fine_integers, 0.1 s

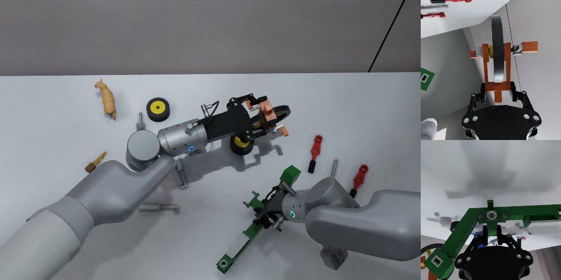R 424 -26 100, 29 32 -90, -76 65 -1, 16. L 592 -22 194, 40 -91 -14, 91 37 19, 44. Camera 110 81 1052, 44 0 -90, 1 -100 0
42438,-2559,9976,-11370,24733,2476,1595,59232,-2232,19395,10974,13775,-7116,4363

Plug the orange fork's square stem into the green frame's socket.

40883,-2677,10448,-13409,24033,2917,0,58913,-2152,19256,11236,13720,-7083,0
